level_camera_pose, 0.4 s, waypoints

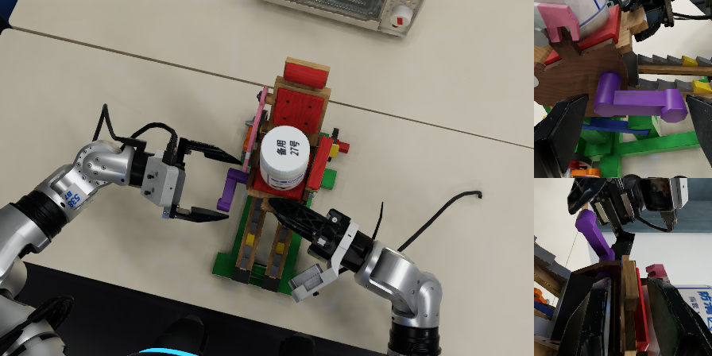R 12 648 136, -86 1 50, 0 -100 1, 24. L -54 676 167, 96 24 -16, -25 39 -89, 72. Camera 808, 0 97 26, 100 0 0
R503662284414501550500400501024 L486669292596524484475539411072

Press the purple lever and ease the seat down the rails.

R501662285414501550499400501025 L489670291596524484475538411072
